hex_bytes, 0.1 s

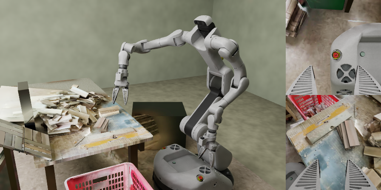R -165 714 1796, -10 91 -41, -97 0 23, 77. L 458 1143 1707, -12 99 -7, -50 0 87, 119. Base. Camera 854, 0 34 94, 100 0 0

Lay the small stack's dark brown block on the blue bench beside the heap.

8008008008008008005B480080080080080080001C83E7EA80C
